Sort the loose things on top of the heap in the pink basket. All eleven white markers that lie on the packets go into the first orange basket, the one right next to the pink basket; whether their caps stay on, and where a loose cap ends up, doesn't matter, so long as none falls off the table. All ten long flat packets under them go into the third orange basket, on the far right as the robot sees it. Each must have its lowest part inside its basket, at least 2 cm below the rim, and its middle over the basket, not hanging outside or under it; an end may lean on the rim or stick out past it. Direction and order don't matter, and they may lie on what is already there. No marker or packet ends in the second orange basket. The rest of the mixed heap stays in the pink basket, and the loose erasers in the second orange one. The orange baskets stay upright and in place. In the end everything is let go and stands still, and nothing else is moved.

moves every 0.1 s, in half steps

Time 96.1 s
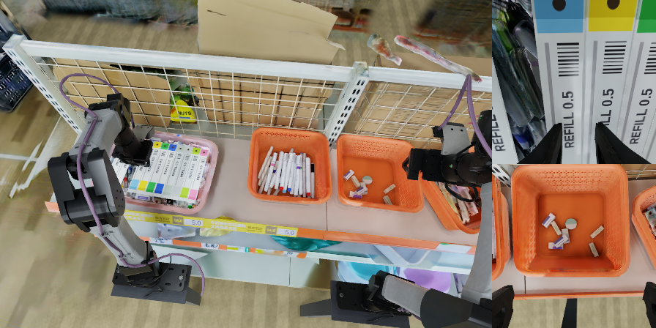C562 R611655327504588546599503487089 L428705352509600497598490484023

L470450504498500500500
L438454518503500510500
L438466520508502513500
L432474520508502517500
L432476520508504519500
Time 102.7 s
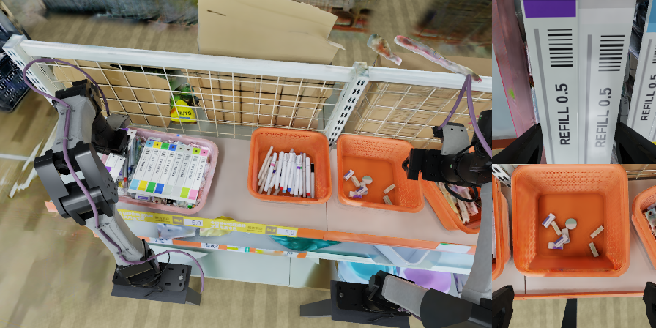C562 R611655327504588546599503487089 L409697357501600498598499482051

L503488492
L502492496
L500492498
L498494500
L498496502
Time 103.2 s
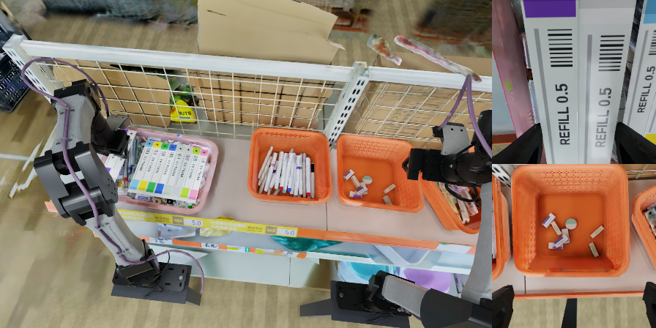C562 R611655327504588546599503487089 L409696356502600497598498482051

L498496502
L500496502
L500496502
L500496502
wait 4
R478506505506502515492 L528496501501496490500
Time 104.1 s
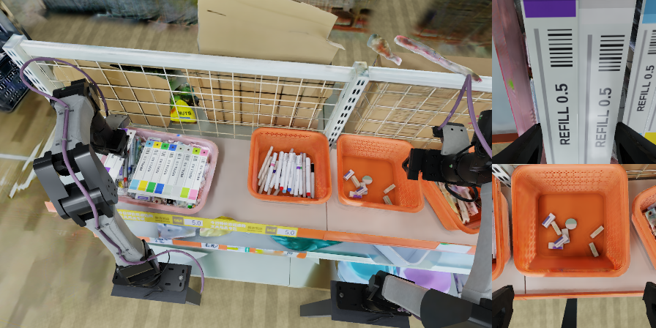C562 R611655327503588547599503487088 L409695356501600498598498482051

R457510509510502531492 L554492499501494478500
R437514514516504546495 L582488498502492468500
R428510517521506554500 L602484494501490460500
R432504520522506550500 L612484492499488456500
R438498522522504546500 L615488488496486452500
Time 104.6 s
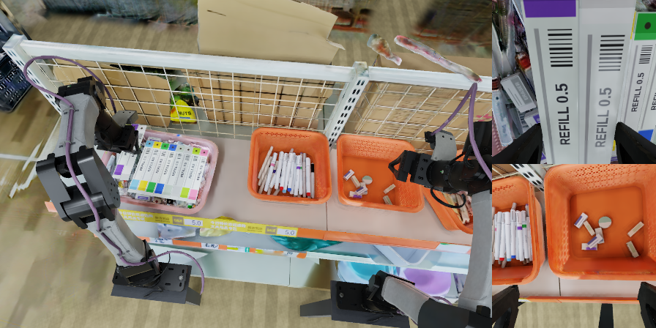C562 R602660328484584552595527484082 L421692357517599502597484484051

R444494523519502542500 L615492484494486450500
R444496521519502540500 L617492482492486449500
R444496521517502538500 L617488484494486448500
R444496519519502538500 L617486484494486448500
R448492518519502538500 L615486486494486448500
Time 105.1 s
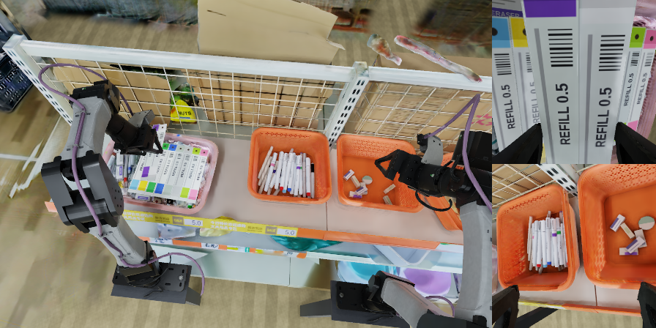C562 R593662330469575559586549484082 L440689355541591502591460490051

R450494518519502538500 L614484492496484448500
R450492520519502538500 L612484496498484448500
R448492520519500538500 L611482499498484448500
R448490520519500538500 L611480501498486450500
R450488520519502538500 L609478503500486450500
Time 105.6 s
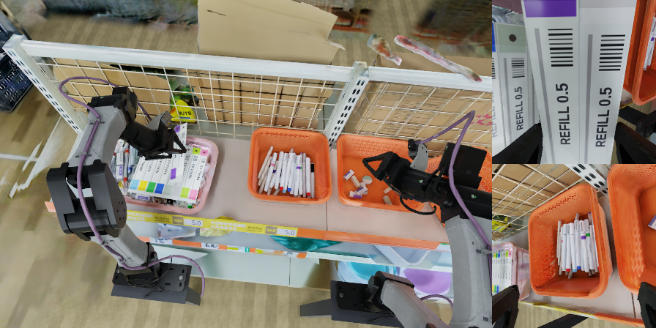C562 R584665332456562565573566486082 L459686353562578505578438495051

R452488520519500538500 L609478503500486448500
R452488520516496536500 L607478505500486448500
R452488520513490537500 L608476507498490450500
R450490520510486535500 L608476509496496452500
R450492516508482533500 L606476507494504454500
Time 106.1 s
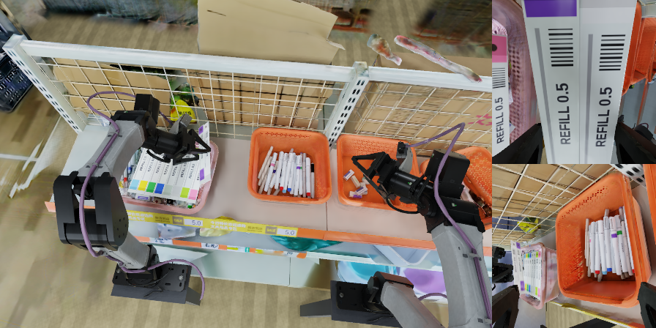C562 R577666334443549566558581490082 L479684351579561507562421499051

R449498514504480534500 L603478506493508457500
R449500512502478532500 L603480502493512459500
R449502510502476532500 L603486500489514461500
R449502508504474532500 L602492498487516461500
R449502508504474532500 L601498500485518461500
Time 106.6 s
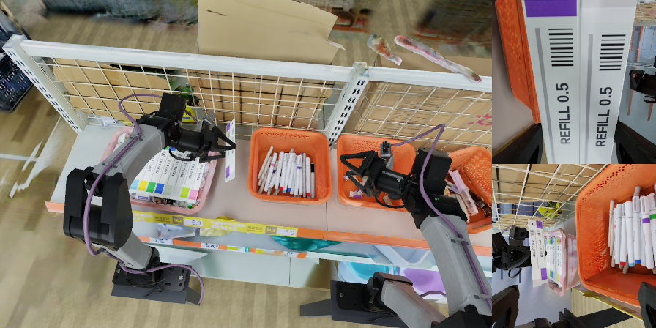C562 R568670336428539558543590492082 L497679351589545500545411496051

R449500508504474532500 L598498498487518463500
R448498506504476532500 L598496498487518463500
R450498506504476532500 L598492496489518463500
R452498506504476532500 L598492496489520463500
R441502509505472538500 L598492496489520463500
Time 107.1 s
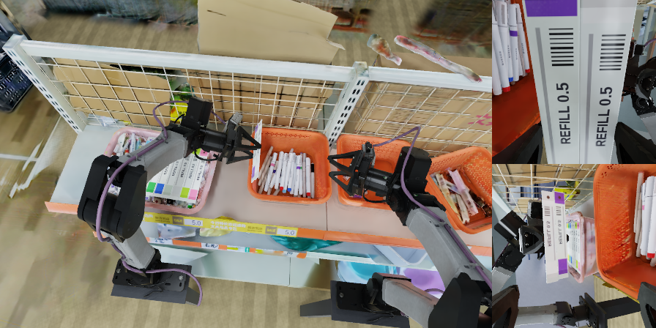C562 R560674338416526547526596493082 L516678350595528489528404498051

R429506511505468542500 L596490496491522463500
R444496505508474533500 L566492496495516472500
R452480506512476531500 L558490495495516474500
R459464507516480528500 L553490491497516476500
R454474504514478529500 L555498491495516478500
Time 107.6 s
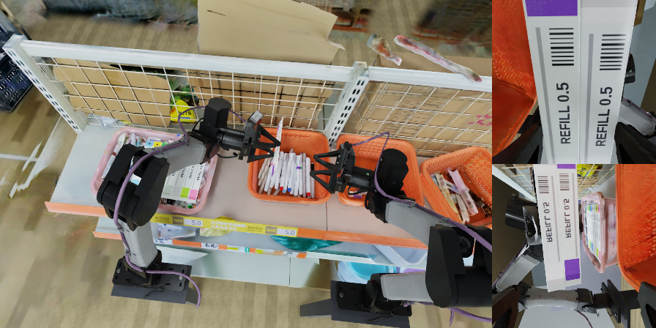C562 R550678341407510534507599492082 L529676351597513481513401500051

R465482496509482521500 L543504491496514482500
R477476495512488513500 L537498489498514484500
R483470494515494508500 L531492492502512484500
R483480496513496505500 L532496494502512486500
R484490498508496503500 L528498495503510488500
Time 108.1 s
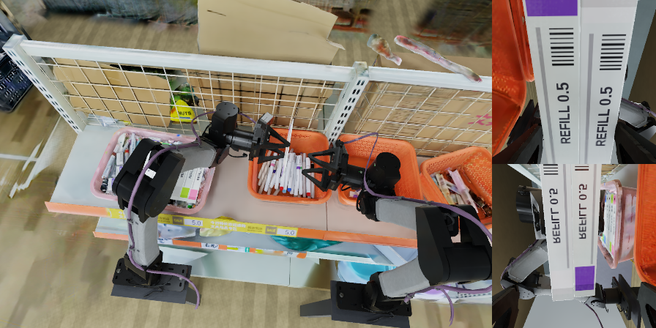C562 R546676341404502529500600495082 L535676350597506477506400502051

R488498501 L525500493503510490500
R488498503 L525500491501510490500
R488498503 L525502493501510490500
R488496503 L523506493501510492500
R493496505 L515508494501508494500
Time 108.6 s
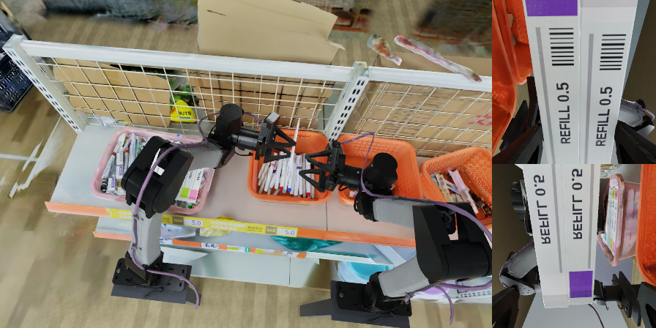C562 R544677340404501527500600495082 L539674350597501474502400503051

R495496507 L509508493502506496500
R497496508 L507510495503506496500
R497496508 L505512495502506498500
R497496508 L505514495502506498500
R497496506 L505512493
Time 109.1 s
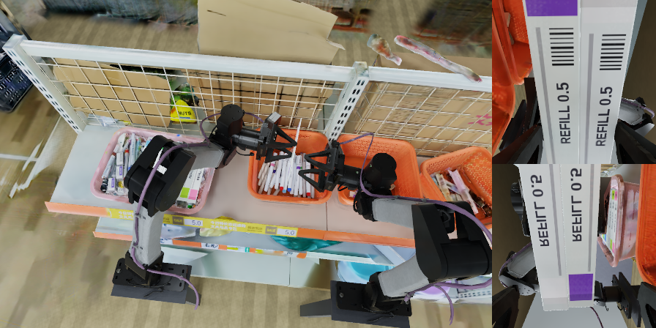C562 R543677340404501527500600495082 L539675350596500473501400502051

R499494506 L503506494
R500494504 L502500496
hold
hold
hold
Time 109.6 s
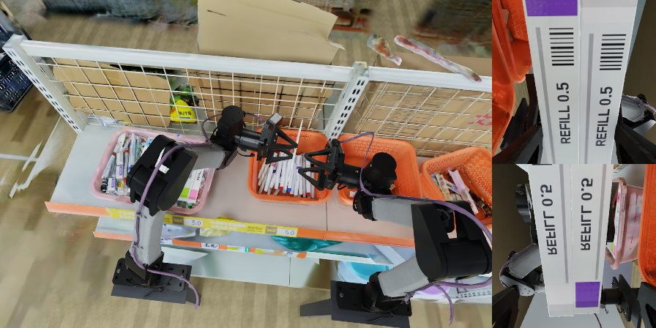C562 R543676341404501528500600497082 L540675349596500471500400501051

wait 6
R489500505
R479498509
R471498512
R473500511
R479504511
R483504510
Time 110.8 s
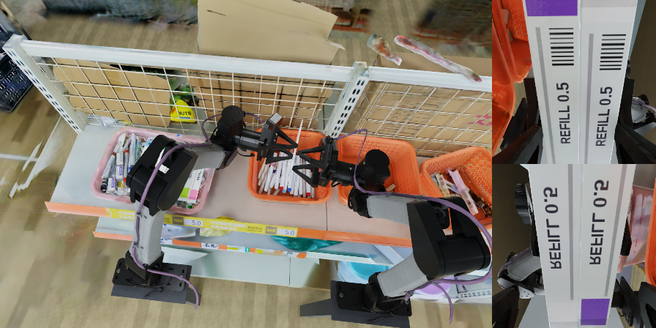C562 R539675342404500527500600499082 L540675349596500471500400501051

R483504510
R483504510
R485504510
R491506507
R495506505
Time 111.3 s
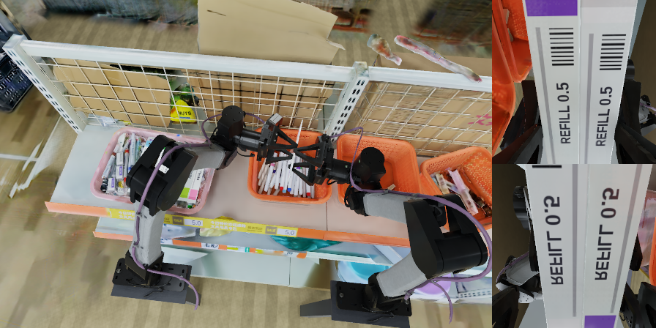C562 R536675344404500527500600498082 L540675349596500471501400502051

R496506502
R496506500
R496506500
R496506500
R498504500
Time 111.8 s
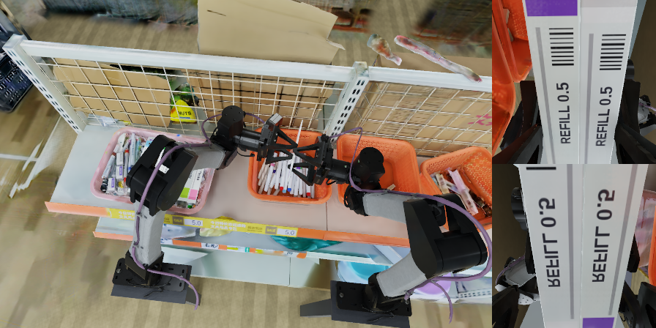C562 R536675344404501528500600497082 L540675349596500471501400502051

hold
hold
hold
hold
R500498500500500500463
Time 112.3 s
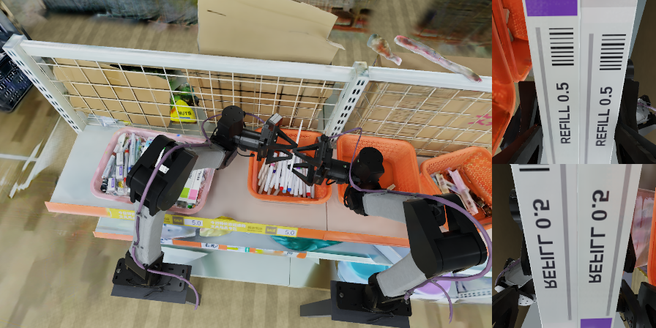C562 R536675344404501528500600496073 L540675349596500471501400502051

R500500500500500500463
R500500498500500500480
R500498498500500500494
R500498500500500500494
R500500498500500500494
R500500498500500500504 L500502500500500500518
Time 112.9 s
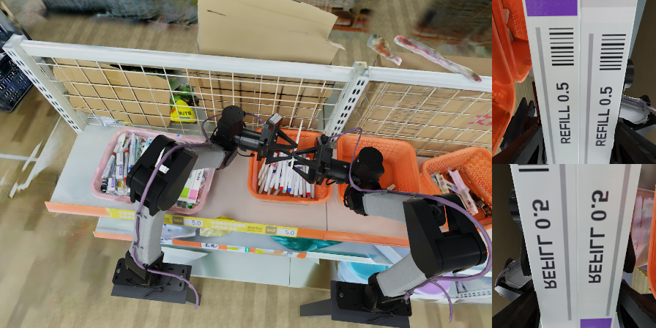C562 R536675344404501528500600496051 L540675349596500471501400502054

L500500500500500500518
L500502500500500500512
hold
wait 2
R520498496503504494500 L475502507503494508500
R539500489505508489500 L447502514504488516500
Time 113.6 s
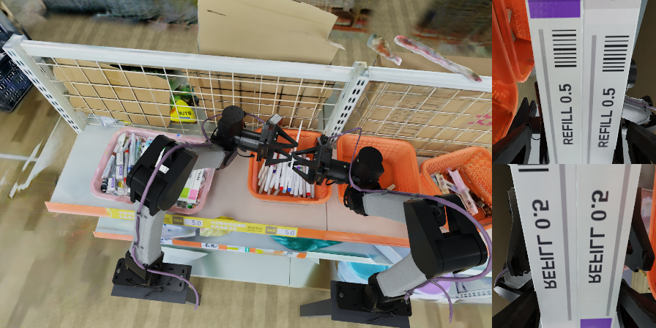C562 R536676344404502528501600496051 L539677349596502471502400502068

R557498485508512483500 L423502511505484524500
R567502484510514481500 L405494512507482527500
R567512484508512479500 L402498502508482529500
R564524482503510477500 L404512491504484534500
R564530482501510478500 L404520486502484534500
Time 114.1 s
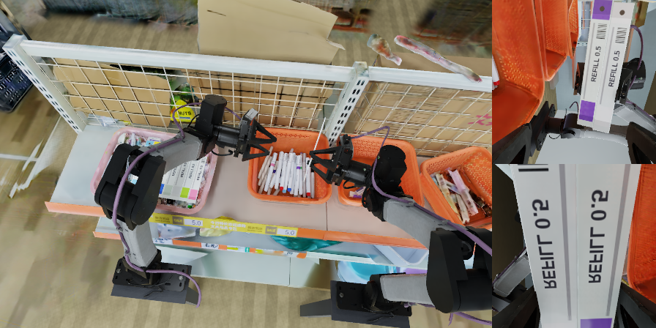C562 R549673343409510540512599503051 L523677353597518484518402498068

R564528478501508478500 L404520486502484534500
R562524478501508478500 L402512486504484534500
R562520480502506480500 L402508486504484534500
R560514483504506479500 L404502486506484534500
R561508485508506481500 L404498486506486532500
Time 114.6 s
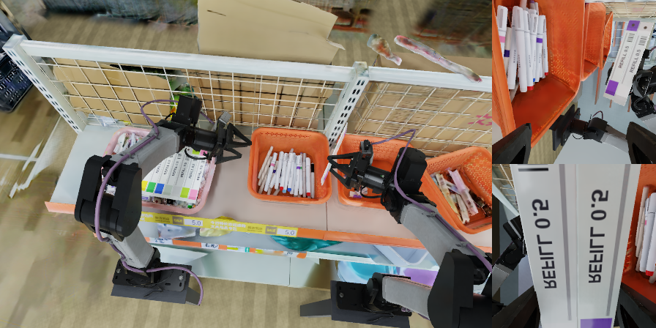C562 R563677342416522550526596501051 L504681353592538497538408501068

R560504483508504481500 L404496486508486531500
R558502483510504481500 L404496488506486532500
R559500485510504481500 L406498485506486532500
R558500483510504481500 L406496485506486532500
R558498483510506481500 L406498485507492537506
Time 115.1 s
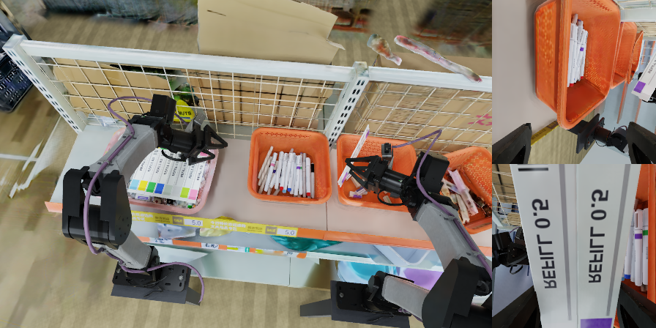C562 R576678341424531558539592503051 L486684354583555508555417503069

R558498483510506481500 L406498485505500542506
R559498485510506481500 L406500485502506546500
R561498487510508481500 L403508480498510551500
R561500489508508481500 L402522474492512553500
R561502489508508481500 L400530470488514554500
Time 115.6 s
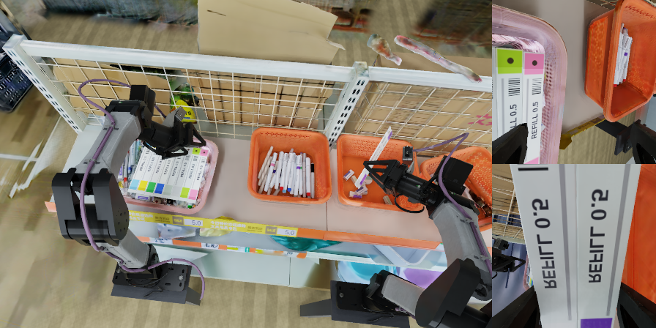C562 R589678340434536566551586504051 L469685356564576511577436498073

R561502491508508479500 L400528470488514554500
R561506491508510481500 L398522472488514554500
R561508491502508482500 L398520474488514554500
R561510491498508480500 L398518474488514554500
R564508492489504479500 L396518474488512554500
